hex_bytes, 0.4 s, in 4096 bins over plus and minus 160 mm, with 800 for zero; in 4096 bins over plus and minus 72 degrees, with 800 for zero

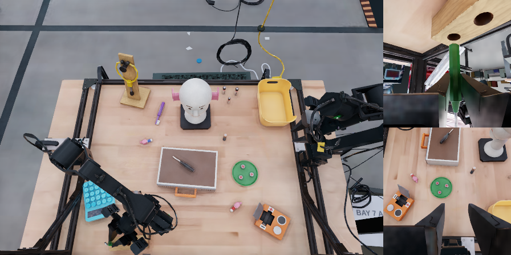R 307 741 301, -54 84 0, 2 1 100, 30. L -269 935 4, -59 58 -57, 70 1 -72, 13. Camera 1031, -1 91 40, 100 1 0

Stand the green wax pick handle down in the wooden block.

800800800800800800A0E8417F78248038167FDFFF
